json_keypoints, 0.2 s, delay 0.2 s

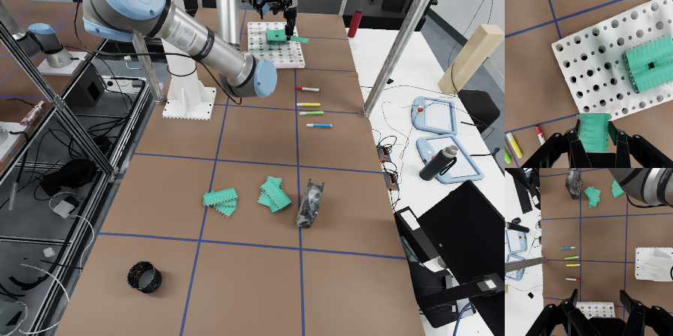R 432 -34 500, 12 5 -99, -99 1 -12, 87. L 551 445 175, 12 -5 -99, 30 95 -1, 60. Camera 419 -1140 1004, -3 57 -82, 100 7 1
{"right": {"points": [417.9, -39.9, 619.0, 485.6, -34.6, 506.4, 379.2, -33.5, 493.5]}, "left": {"points": [536.9, 450.6, 294.1, 562.9, 482.7, 174.6, 538.6, 406.9, 175.4]}}

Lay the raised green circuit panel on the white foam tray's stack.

{"right": {"points": [417.8, -40.0, 619.0, 485.5, -34.6, 506.4, 378.8, -33.5, 493.6]}, "left": {"points": [477.0, 601.7, 246.4, 490.0, 618.0, 126.0, 491.8, 571.7, 128.8]}}
